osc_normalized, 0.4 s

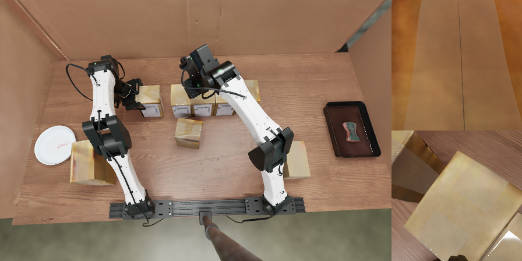R 439 67 225, 31 47 -83, 59 -78 -22, 0. L 452 266 119, 4 -47 -88, 100 5 2, 81. Camera 34 43 908, 32 0 -95, -3 -100 -1

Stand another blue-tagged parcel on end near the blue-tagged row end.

[0.000, 0.000, 0.000, 0.000, 0.000, 0.000, 1.00, 0.004, -0.001, 0.000, 0.003, 0.001, 0.002, -0.44]
